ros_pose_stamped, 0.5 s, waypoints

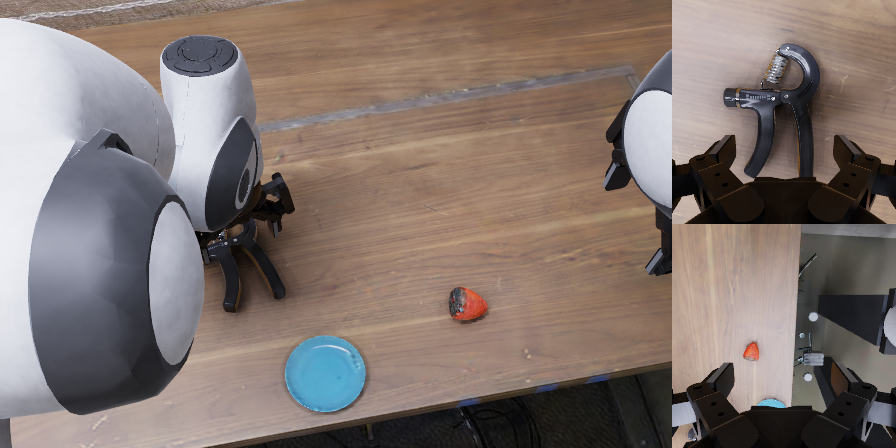R 329 -244 316, 1 1 -100, -100 -3 -1, 85. L 534 119 66, -1 0 -100, 24 -97 0, 85. Camera 19 95 893, 53 -10 -84, -19 -98 0
right_pose: {position: {x: 0.3287, y: -0.2439, z: 0.3158}, orientation: {x: -0.718, y: 0.696, z: 0.000, w: 0.005}}
right_gripper: {position: 0.0849}
left_pose: {position: {x: 0.5337, y: 0.1191, z: 0.0664}, orientation: {x: -0.993, y: -0.120, z: 0.004, w: 0.000}}
left_gripper: {position: 0.0850}

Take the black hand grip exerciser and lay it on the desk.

left_pose: {position: {x: 0.5347, y: 0.1191, z: 0.0190}, orientation: {x: -0.994, y: -0.113, z: -0.002, w: 0.000}}
left_gripper: {position: 0.0847}
